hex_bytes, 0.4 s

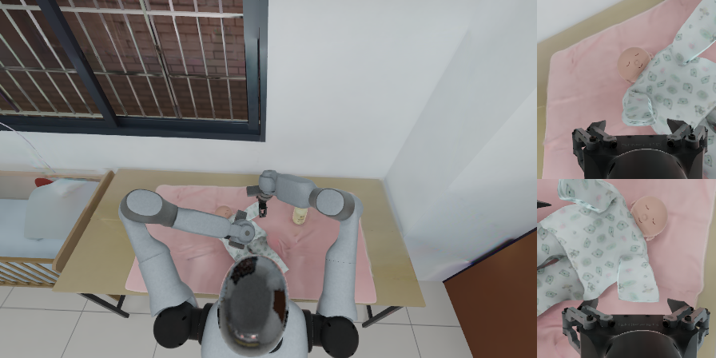R -26 1094 709, -18 96 20, -18 -23 96, 102. L -181 1090 570, -34 83 45, 91 41 -9, 92. Camera 1312, 2 77 64, 100 -2 0

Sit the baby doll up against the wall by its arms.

85585D82F82A7EA7920007FE83F7F481E7E08071A2
